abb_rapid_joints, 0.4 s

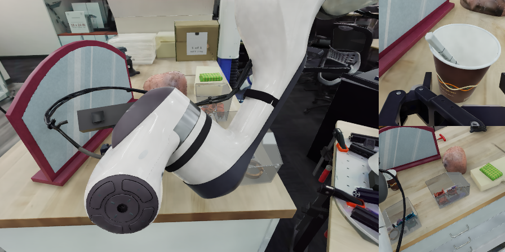R joints 26 54 32 -84 -93 94 -49, 623 383 74, 69 -57 -44, -63 -77 1, 87. Camera 271 629 393, 48 -67 -56, -82 -57 -1
MoveAbsJ [25.8,54.2,32.1,-83.8,-92.7,93.8,-48.5], vmax, fine, tool0;
g_MoveTo 87.1;

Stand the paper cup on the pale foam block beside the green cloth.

MoveAbsJ [24.5,55.9,30.4,-82.4,-94.3,96.7,-48.7], vmax, fine, tool0;
g_MoveTo 87.4;
